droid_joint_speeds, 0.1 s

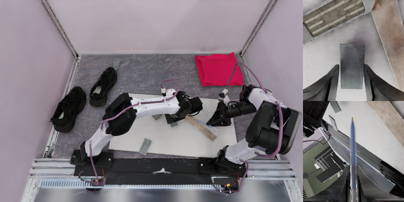R joints -20 90 52 -74 -46 -16, 172 -247 116, -2 77 -64, -22 -63 -75, 9. L joints -65 130 106 -66 -28 -89, 221 -77 49, 43 19 -88, 41 -91 0, 37. Camera -139 -13 851, 49 5 -87, 6 -100 -3

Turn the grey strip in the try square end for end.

[0.00, 0.00, 0.00, 0.00, 0.00, 0.00, 1.00, 0.00, 0.02, -0.12, 0.17, 0.00, 0.04, 0.72]
